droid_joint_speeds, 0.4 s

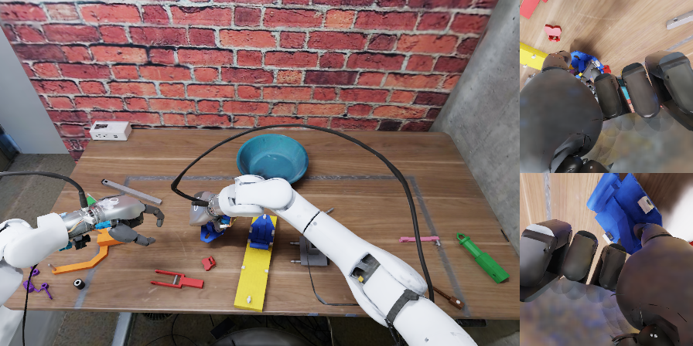R joints -8 -7 -56 -73 -75 38 34, 543 161 73, 24 -12 -96, -42 -91 0, 15, tips -16 -144 244, -15 -167 245, -3 -137 150, 18 -140 143, 34 -151 127. L joints 76 58 -19 -109 16 -22 -25, 463 289 169, -1 -37 -93, 99 -11 3, 35, tips -47 144 238, -46 186 238, -19 146 142, 0 150 131, 19 159 122. Camera 41 8 890, 66 1 -75, 2 -100 0

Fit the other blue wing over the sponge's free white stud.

[-0.12, -0.54, 0.31, -0.67, 0.43, 0.26, 0.29, 1.00, 0.000, 0.000, 0.000, 0.000, 0.000, 0.000, 0.000, 0.000, 0.000, 0.000, 0.000, 0.000, 0.000, 0.000, 0.000, -0.37, -0.33, 0.64, 0.46, -0.08, -0.63, 0.30, 0.61, 0.000, 0.000, 0.000, 0.000, 0.000, 0.000, 0.000, 0.000, 0.000, 0.000, 0.000, 0.000, 0.000, 0.000, 0.000]
